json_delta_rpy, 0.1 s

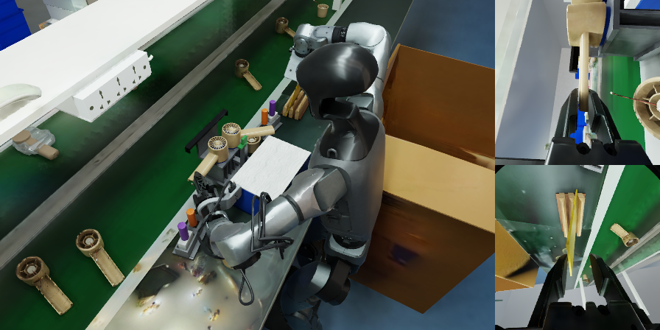R 252 -378 179, 15 -39 -91, 99 7 13, 32. L 323 123 116, 78 -62 6, 4 -5 -100, 12. Camera -78 568 801, 33 -59 -74, -87 -48 0

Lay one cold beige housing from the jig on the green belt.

{"right": {"position": {"x": -1.0, "y": 5.0, "z": 10.4}, "rotation": {"roll": 0.1, "pitch": -0.2, "yaw": -0.1}, "grip": 0.41}, "left": {"position": {"x": -0.4, "y": 1.5, "z": -0.7}, "rotation": {"roll": -0.1, "pitch": 0.2, "yaw": 0.1}, "grip": 0.00}}
